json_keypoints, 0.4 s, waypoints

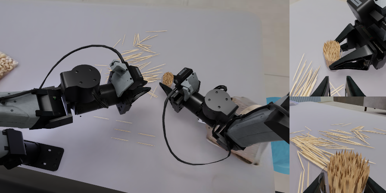R 294 16 39, 56 82 -14, 82 -57 0, 38. L 241 74 100, 54 -72 -44, -81 -59 -2, 20. Camera 47 -9 550, 34 16 -93, 19 -98 -10
{"right": {"points": [227.1, -82.3, 55.5, 270.3, 32.2, 38.7, 318.5, -0.9, 38.7]}, "left": {"points": [176.6, 160.4, 152.2, 224.9, 62.1, 99.2, 257.1, 85.7, 99.9]}}

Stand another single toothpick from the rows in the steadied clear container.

{"right": {"points": [226.5, -83.8, 55.0, 272.9, 28.2, 36.0, 314.9, -0.9, 35.9]}, "left": {"points": [142.5, 147.4, 181.2, 161.1, 76.0, 84.5, 198.0, 89.0, 90.1]}}
